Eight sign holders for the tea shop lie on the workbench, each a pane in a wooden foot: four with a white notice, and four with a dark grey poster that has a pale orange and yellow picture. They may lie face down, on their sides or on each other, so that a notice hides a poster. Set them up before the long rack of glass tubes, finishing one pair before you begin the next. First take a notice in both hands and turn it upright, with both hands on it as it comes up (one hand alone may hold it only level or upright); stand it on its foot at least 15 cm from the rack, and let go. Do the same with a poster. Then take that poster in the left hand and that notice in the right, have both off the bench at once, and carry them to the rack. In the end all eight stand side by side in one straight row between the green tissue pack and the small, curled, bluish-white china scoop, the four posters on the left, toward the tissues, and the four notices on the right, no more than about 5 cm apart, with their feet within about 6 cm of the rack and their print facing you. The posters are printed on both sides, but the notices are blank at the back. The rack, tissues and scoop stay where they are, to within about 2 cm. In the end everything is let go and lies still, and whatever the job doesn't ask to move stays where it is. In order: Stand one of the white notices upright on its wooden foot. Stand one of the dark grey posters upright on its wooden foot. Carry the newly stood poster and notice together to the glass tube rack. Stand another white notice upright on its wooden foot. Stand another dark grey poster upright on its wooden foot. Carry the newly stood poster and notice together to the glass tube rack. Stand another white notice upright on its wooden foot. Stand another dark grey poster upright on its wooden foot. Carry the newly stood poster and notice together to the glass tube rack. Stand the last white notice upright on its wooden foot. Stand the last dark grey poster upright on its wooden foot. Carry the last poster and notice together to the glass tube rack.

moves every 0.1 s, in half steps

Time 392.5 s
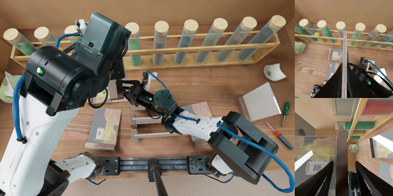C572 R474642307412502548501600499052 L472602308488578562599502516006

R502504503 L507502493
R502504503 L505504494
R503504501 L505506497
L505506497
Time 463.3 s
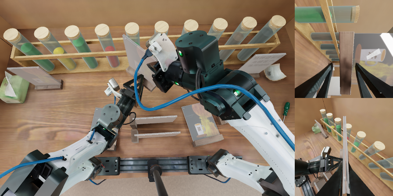C572 R503607309440559554566498575006 L496641313549502587502400501051

hold
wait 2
R499504498
hold
L493500486
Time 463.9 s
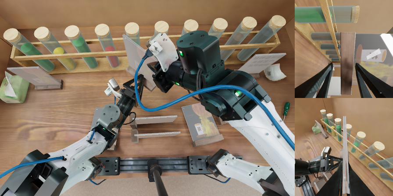C572 R503607309440559554566498575006 L496641313549502587502400501051

L485500474
L472498449501502502521
R503506505 L468490432503504505521
R506506508501506497495 L476486444505504504510
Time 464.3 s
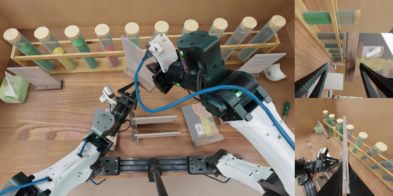C572 R502607308438559552564500577006 L491642305549505587503400504072

R506520505501500497495 L489478456511512512500
R507534503501496497495 L501484463513522525500
R504558495501484497495 L507486464513526530500
R503572491501474497495 L513478467516530528500
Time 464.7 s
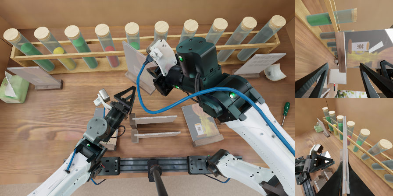C572 R503614307437559550562501578006 L489642300554510584514401502072

R501574487502468496495 L518476470517528525500
R498576482502464496495 L520468472517528522500
R496576481503462498495 L519460475519528521500
R497578478504458499495 L517454476519526521500
